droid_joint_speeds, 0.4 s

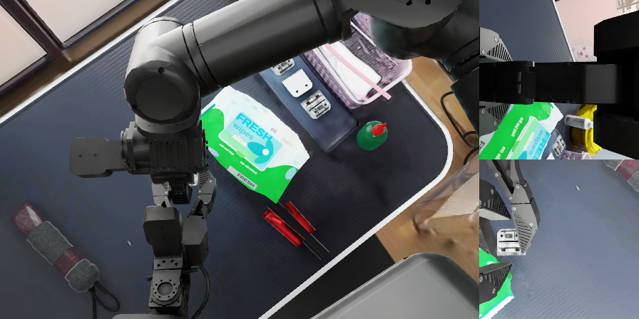R joints -94 -9 105 -84 -139 65 -43, 360 41 124, 1 0 -100, 86 -50 0, 59. L joints 23 21 -20 -143 9 54 0, 362 39 97, 71 -41 -57, -51 -86 0, 45. Camera 196 35 960, 15 -10 -98, -54 -84 0

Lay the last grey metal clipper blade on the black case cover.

[0.06, -0.01, -0.07, 0.02, 0.00, 0.05, -0.07, 0.45, -0.05, -0.03, 0.02, -0.19, 0.04, 0.25, 0.01, 0.65]
